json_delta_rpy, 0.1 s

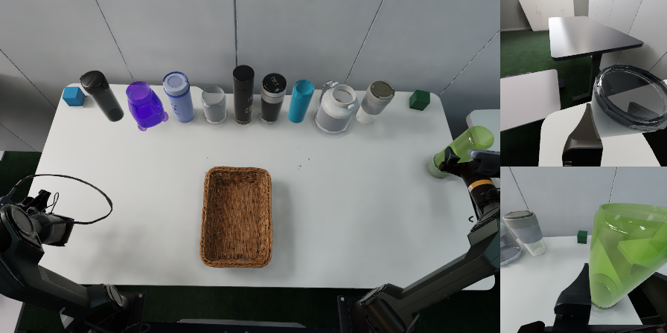R 434 -643 128, 93 -12 -35, -13 -99 1, 72. L 216 601 118, 26 82 -51, 95 -30 0, 62. Camera 5 1 923, 42 -2 -91, 1 -100 2

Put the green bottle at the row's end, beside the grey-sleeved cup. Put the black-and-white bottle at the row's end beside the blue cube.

{"right": {"position": {"x": 2.8, "y": 2.2, "z": 5.6}, "rotation": {"roll": 0.2, "pitch": 0.2, "yaw": 0.4}, "grip": 0.32}, "left": {"position": {"x": 14.1, "y": -1.2, "z": 3.6}, "rotation": {"roll": -0.7, "pitch": 1.0, "yaw": -3.1}, "grip": 0.22}}
